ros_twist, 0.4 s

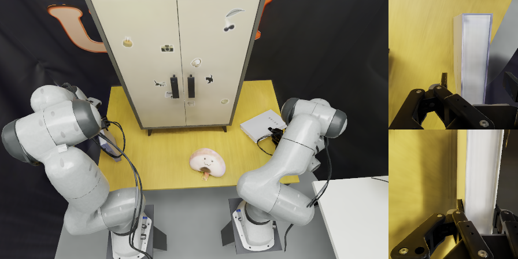R 492 -518 67, 85 41 -32, 29 13 95, 36. L 464 464 247, -1 0 -100, -33 94 0, 76. Camera -154 -5 1313, 49 -3 -87, -7 -100 -1

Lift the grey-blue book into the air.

right_twist: {linear: {x: 0.002, y: 0.000, z: -0.018}, angular: {x: -0.04, y: 0.06, z: -0.01}}
right_gripper: {position: 0.077}
left_twist: {linear: {x: -0.001, y: -0.001, z: -0.059}, angular: {x: -0.01, y: 0.00, z: 0.00}}
left_gripper: {position: 0.035}
